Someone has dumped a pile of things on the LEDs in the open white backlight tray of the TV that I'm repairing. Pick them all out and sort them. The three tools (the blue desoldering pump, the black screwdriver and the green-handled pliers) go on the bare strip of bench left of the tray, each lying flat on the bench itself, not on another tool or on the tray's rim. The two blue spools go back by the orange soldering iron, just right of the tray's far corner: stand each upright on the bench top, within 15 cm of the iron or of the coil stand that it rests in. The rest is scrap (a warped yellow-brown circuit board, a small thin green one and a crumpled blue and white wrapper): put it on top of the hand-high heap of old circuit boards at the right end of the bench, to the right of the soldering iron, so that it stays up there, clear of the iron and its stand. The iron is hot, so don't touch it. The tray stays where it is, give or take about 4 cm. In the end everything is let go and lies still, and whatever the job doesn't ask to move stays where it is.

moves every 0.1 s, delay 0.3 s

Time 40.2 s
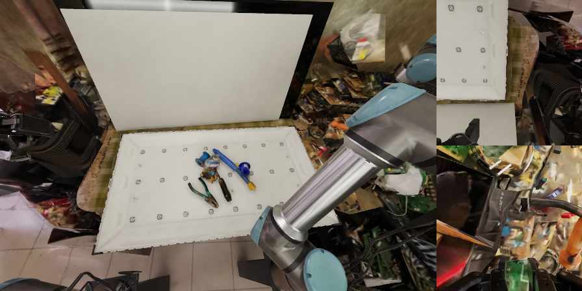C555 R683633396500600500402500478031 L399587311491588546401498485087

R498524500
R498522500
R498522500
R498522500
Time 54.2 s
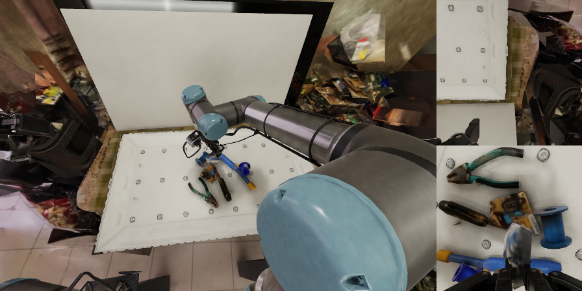C555 R510664350530595491438527574016 L399587311491588546401498485087

R499495501496485502490
R499497501497488501490
R499497501498492501490
R500498501499495501490
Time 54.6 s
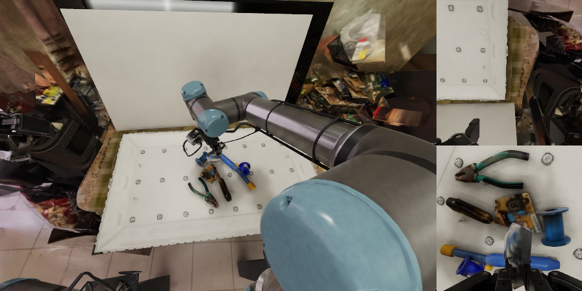C555 R511661350530595491434528570016 L399587311491588546401498485087

R500498501
R500498501
R500498501
hold
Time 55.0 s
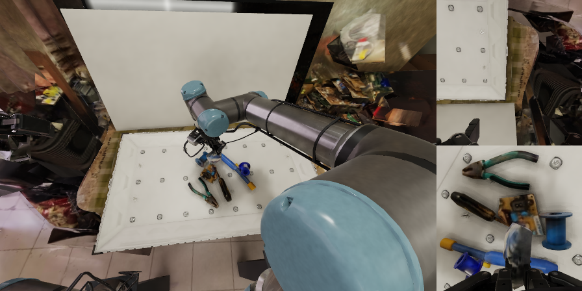C555 R510660350530595491428529563016 L399587311491588546401498485087

hold
R501499502
R504499506499500501490
R509498513497499502490
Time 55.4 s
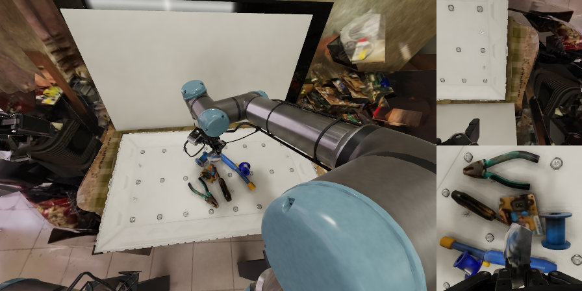C555 R511660350529595491427528563016 L399587311491588546401498485087

R516497523495499504490
R524495533493498507490
R532494542492497509490
R542492550491495512490
R552490557491494514490
R562488563491494517490
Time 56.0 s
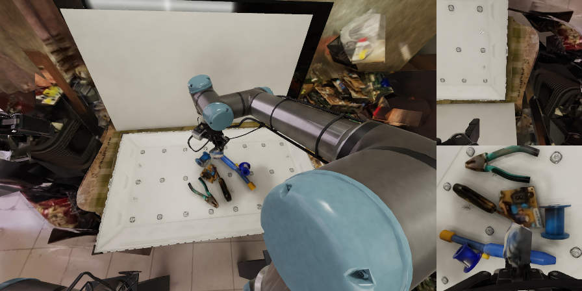C555 R514659355526596488426528561015 L399587311491588546401498485087

R573486568492493519490
R585484571494493521490
R596483572496492523490
R608481570499491525490
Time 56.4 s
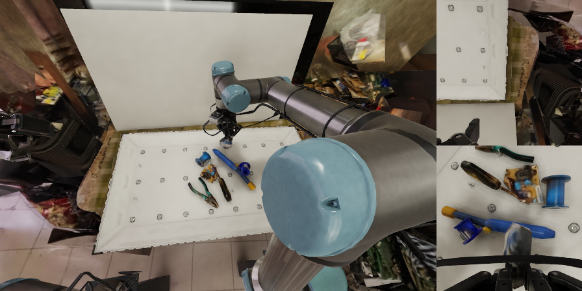C555 R525656369516597482420524555015 L399587311491588546401498485087

R586485553500493519490
R594483550502493520490
R603482547505493520490
R620479547508493522490
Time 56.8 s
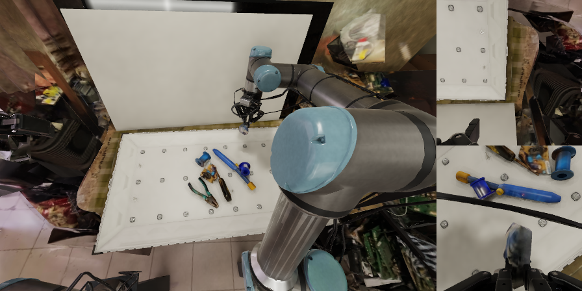C555 R547652386499598478414510549015 L399587311491588546401498485087

R598483536507494517490
R608481532510494517490
R617479527512494517490
R632476523516493518490
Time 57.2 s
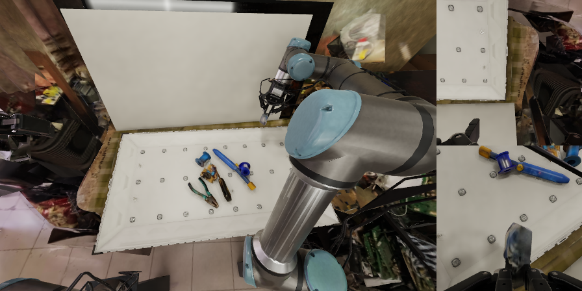C555 R571647398484597481410494544015 L399587311491588546401498485087

R607481516513495514490
R614480511515495513490
R618479504517495512490
R628477498520495511490
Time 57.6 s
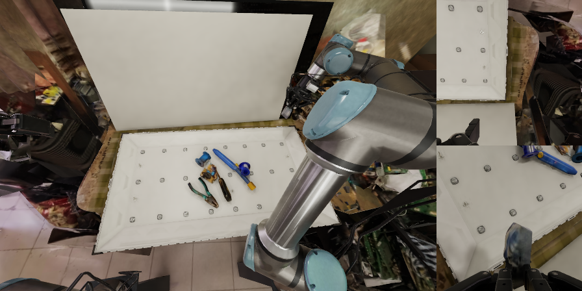C555 R598642406470595489410477538015 L399587311491588546401498485087

R602482496516496508490
R604481491517497507490
R603481487517497505490
R606480482518497505490
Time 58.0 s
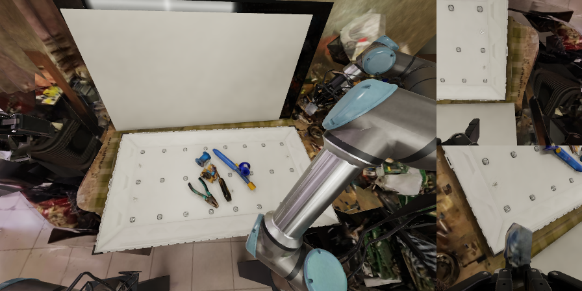C555 R626637408461592500412462529015 L399587311491588546401498485087

R605480478519497503490
R596482476518498502490
R583485477516498501490
R567488479513499501490
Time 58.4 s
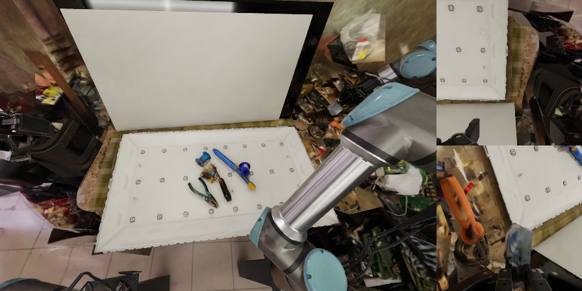C555 R651632405456589512414454521015 L399587311491588546401498485087

R549492484509499501490
R531495490505499500490
R518498494
R509500497
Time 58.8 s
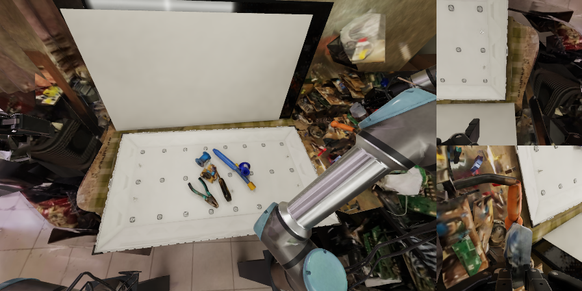C555 R672627400454586524414451513015 L399587311491588546401498485087

R504501499
R502502500
R501502500
hold
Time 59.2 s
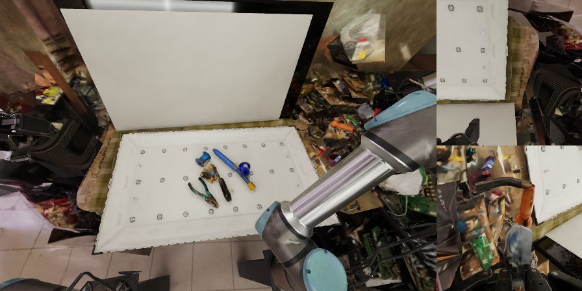C555 R678626398454585526414450510015 L399587311491588546401498485087

hold
hold
hold
hold
hold
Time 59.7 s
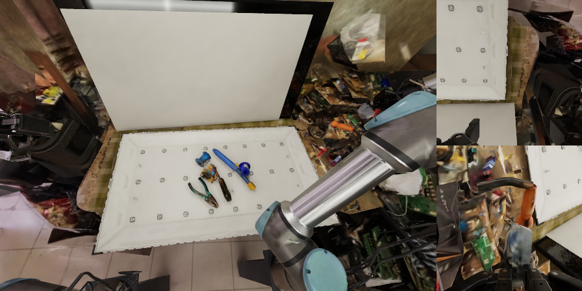C555 R678627398454585526414450510015 L399587311491588546401498485087

hold
R500503505
R500506510
R500509515
R499510517
R499513518
R499515517
R499517517
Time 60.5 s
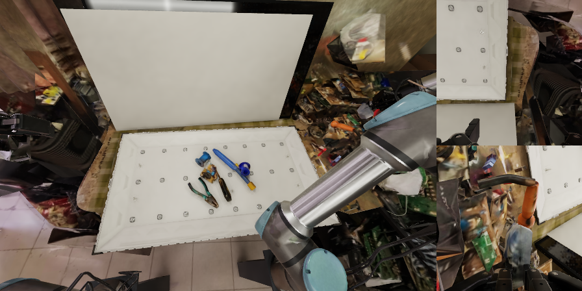C555 R679628400454585526414450511015 L399587311491588546401498485087

R499520514
R499521510
R499518507
R499519504
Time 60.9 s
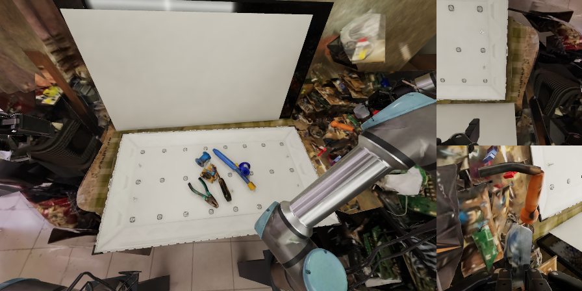C555 R678631404454585526414450511015 L399587311491588546401498485087

R499519503
R499518502
R498517501
R498513501500500501514
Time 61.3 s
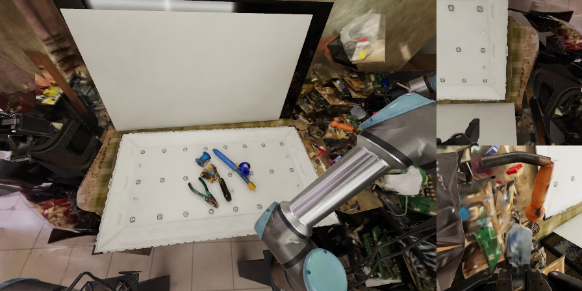C555 R679636406454585526414451511015 L399587311491588546401498485087

R498509501500500501509
R498505501500500501509
R499503501500500500509
R499502500500500500508
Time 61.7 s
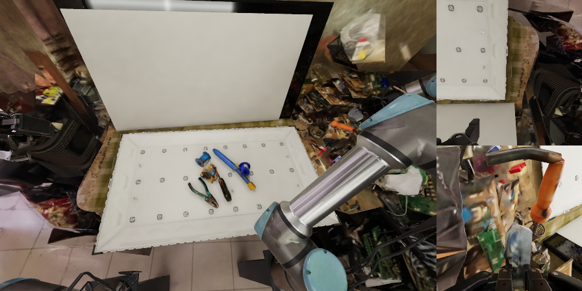C555 R679640406454585526414450511015 L399587311491588546401498485087

hold
hold
hold
hold
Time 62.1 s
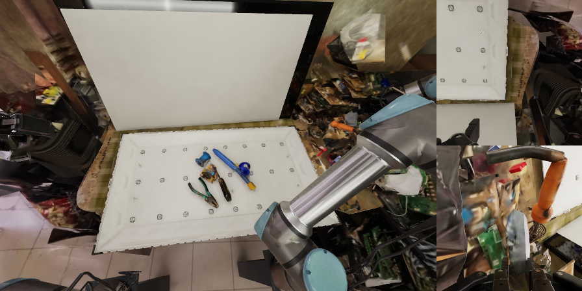C555 R679641406454585526414450511024 L399587311491588546401498485087

hold
hold
hold
hold
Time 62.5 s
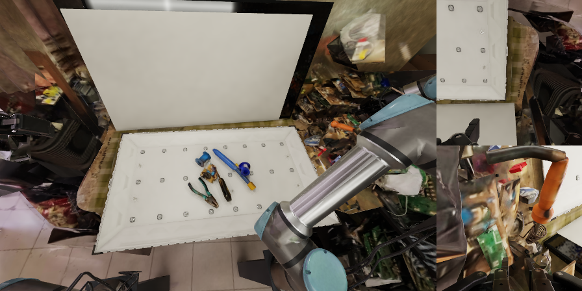C555 R678641406454585526414450511024 L399587311491588546401498485087

R505498500
R509498500
R514498501500500500512
R518500500500500500512
R520501500500500500512
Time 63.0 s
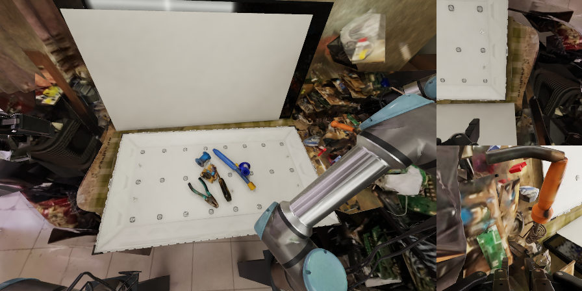C555 R678640406454585526414450511024 L399587311491588546401498485087

R521501500500500500512
R520497499500500500505
R519492498
R515493498
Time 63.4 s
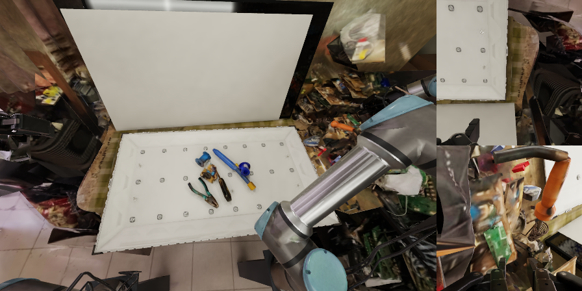C555 R682640406454585526414450510033 L399587311491588546401498485087

R512489497
R510486496
R508486496
R505484495
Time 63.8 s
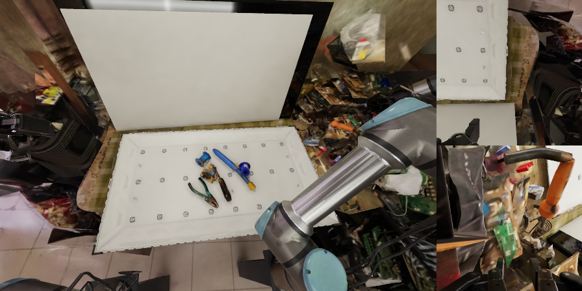C555 R686638406454585526414450510036 L399587311491588546401498485087

R502483493
R500482492
R498480491
R497478490
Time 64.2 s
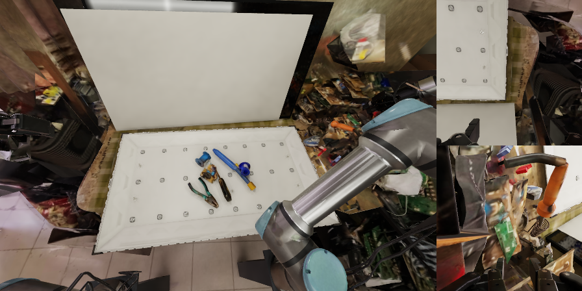C555 R687634405454585526414450510036 L399587311491588546401498485087

R497481491
R497481491500500500521
R496480490500500500521
R496480490500500500521
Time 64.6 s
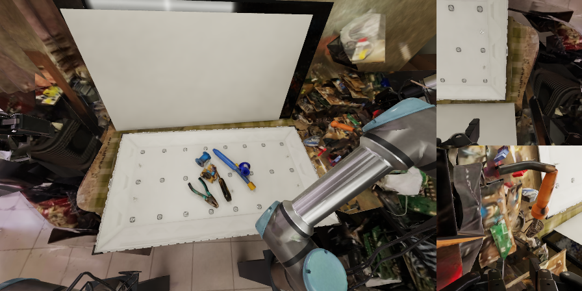C555 R687630403454585526414450510036 L399587311491588546401498485087

R496481491500500500521
R498486493500500500512
R499491495
R500495497
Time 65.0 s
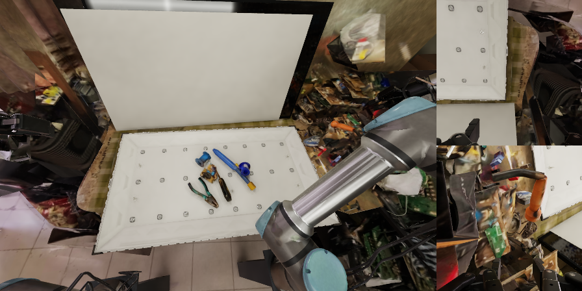C555 R685625401454585526414450510051 L399587311491588546401498485087

R501497498
R501498499
hold
hold
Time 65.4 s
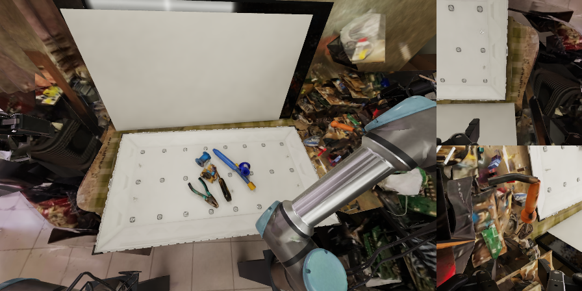C555 R685622400454585526414450510057 L399587311491588546401498485087

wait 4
R495502502
R481505509498501502500
R459509518495501504500
R430514529491502507500
R400519537487502509500
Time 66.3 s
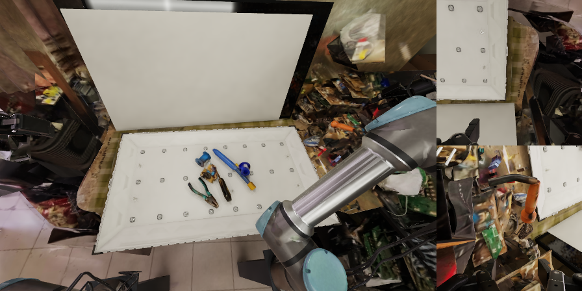C555 R685622400454585526414450510057 L399587311491588546401498485087

R371524541483503510500
R392520532486502508500
R372523530483502508500
R351527524479502508500
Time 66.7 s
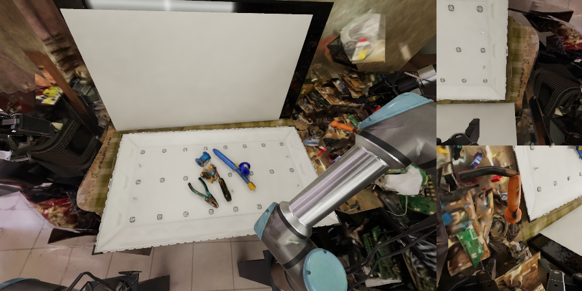C555 R671625406450584521417447515057 L399587311491588546401498485087

R377522518483502506500
R353526511479502506500
R390520505484502504500
R364525497479502504500
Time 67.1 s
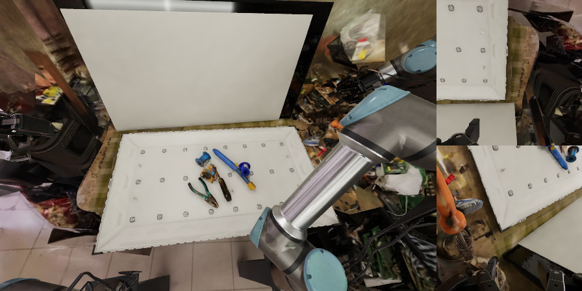C555 R640630413445583510421444524057 L399587311491588546401498485087

R500500500500500500500
R500500500500500500500
R504499501
hold
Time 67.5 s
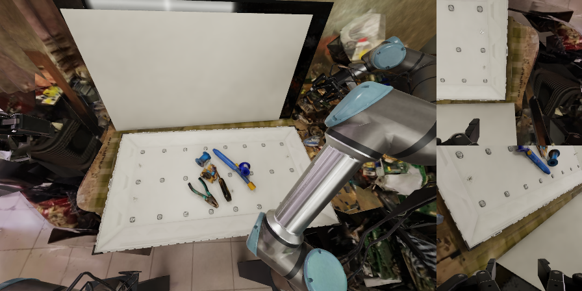C555 R619632415443582503422445531057 L399587311491588546401498485087

hold
R499501501
R498502501
R498502501
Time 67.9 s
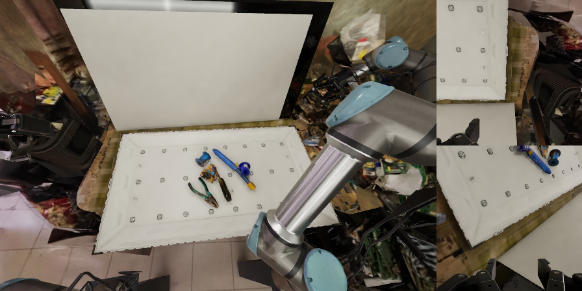C555 R621631415443582504422445531057 L399587311491588546401498485087

R499501500
hold
hold
hold
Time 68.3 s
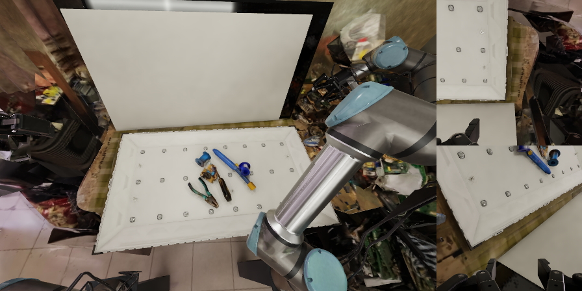C555 R620632415443582503422445531057 L399587311491588546401498485087

hold
R493502500499500500500
R472507501496500501500
R439516500491501502500
R400527496484501503500
R500500500500500500500
R500500500
R497501501
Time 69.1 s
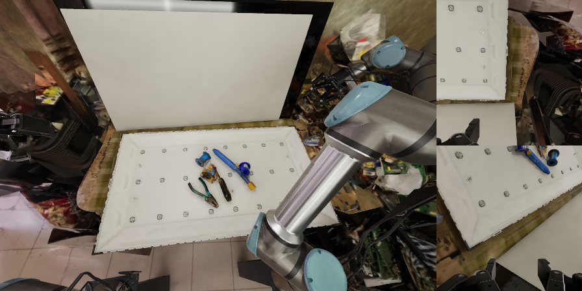C555 R619632416443582503422446531057 L399587311491588546401498485087

R495501501
R495501500
R497500500
hold
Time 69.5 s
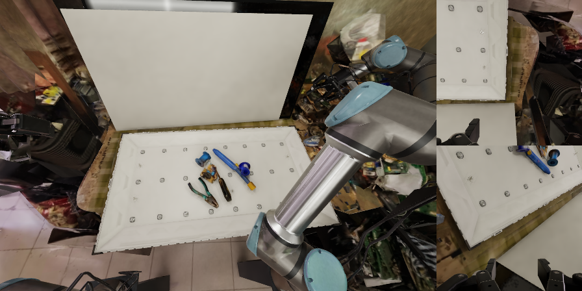C555 R619631415443582503422445531057 L399587311491588546401498485087

hold
hold
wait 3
R500498491498500500500
R498495466495501499500
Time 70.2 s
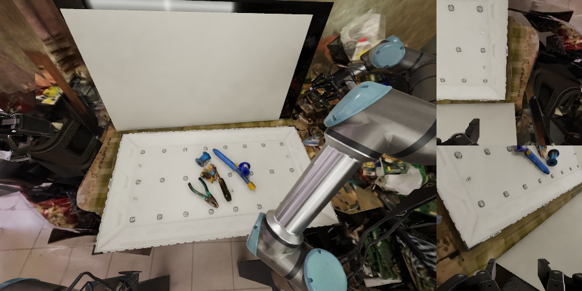C555 R618632415443582503422445531057 L399587311491588546401498485087

R494491434491501497500
R491489405488502496500
R487490392486502496500
R487493402488501497500
R490496429491501498500
R494498456495500499500
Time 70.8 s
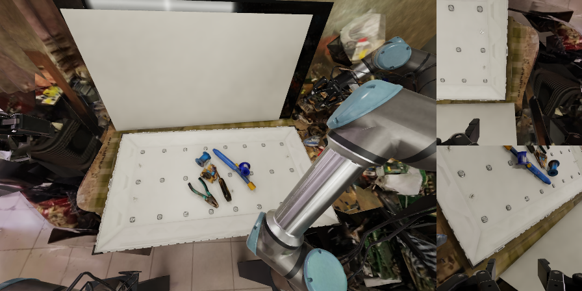C555 R617630403445583498422449535057 L399587311491588546401498485087

R497499476
R499499488
R501499494
R501499497
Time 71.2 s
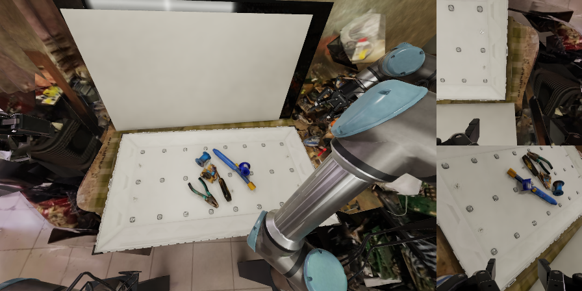C555 R614629384446584491421454540057 L399587311491588546401498485087

R502499499
hold
hold
hold
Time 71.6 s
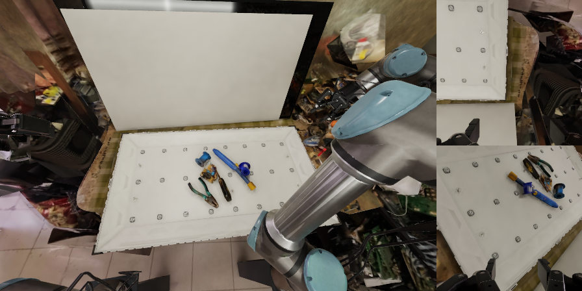C555 R614629381446584491421454540057 L399587311491588546401498485087

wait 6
R493501501499500500500
R476503505496501500500
R449505509493501501500
R416508513488502501500
R384511512484502501500
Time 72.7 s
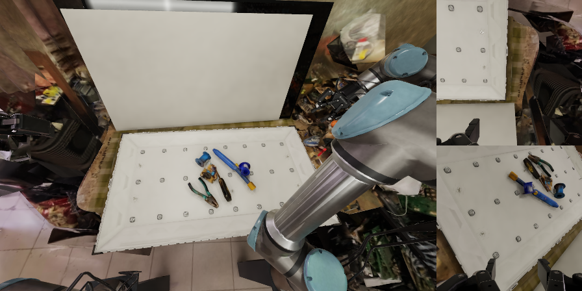C555 R614628382447584491421454540057 L399587311491588546401498485087

R401510509486502501500
R380511503483502500500
R362513494480502499500
R386511492483501499500
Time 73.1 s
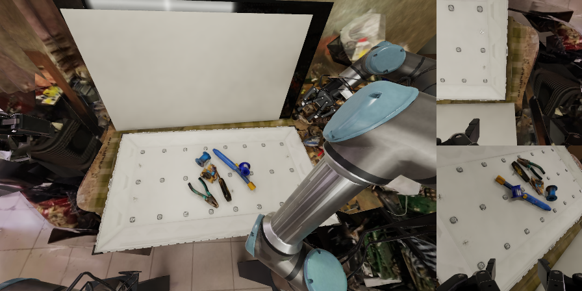C555 R597630384446583485422457545057 L399587311491588546401498485087

R368512482480501497500
R356513469478501495500
R384510472482501496500
R373511460480501494500
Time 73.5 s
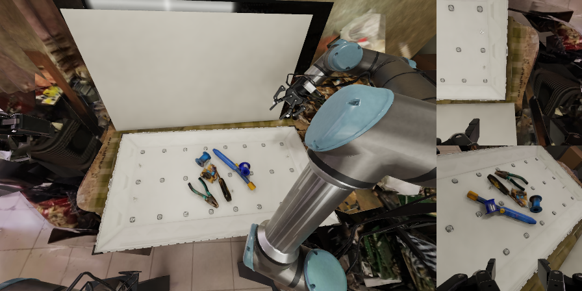C555 R568632384446580474422465552057 L399587311491588546401498485087

R372512450479500492500
R399510458483500493500
R398510450483500492500
R406509448484500491500
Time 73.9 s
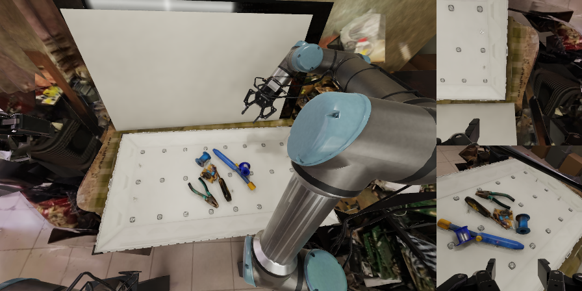C555 R537635377449577461421477557057 L399587311491588546401498485087

R414508448485500491500
R431507455488500493500
R454505468492500495500
R473503480495500497500
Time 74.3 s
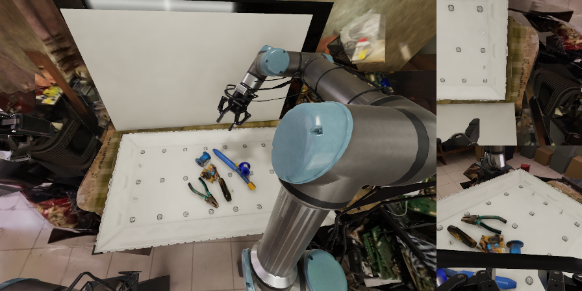C555 R512637366454574450420490560057 L399587311491588546401498485087

R486502489497500498500
R493501494
R497501496
R498500498
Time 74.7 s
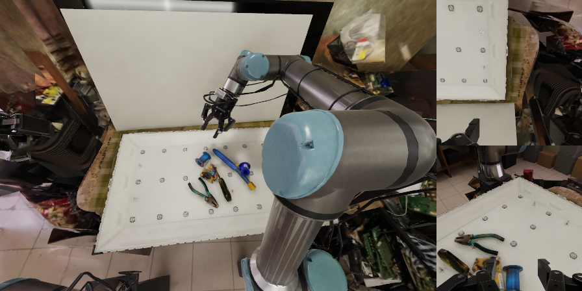C555 R499639357458572445420499560057 L399587311491588546401498485087

hold
hold
hold
hold
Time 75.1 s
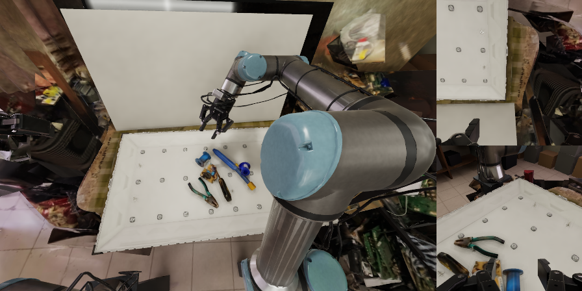C555 R498639356458571444420500560057 L399587311491588546401498485087

hold
R501506500501500500507
R501512500501500500507
R501518500501500500507
R501522500500500500507
R501519500
R501520500
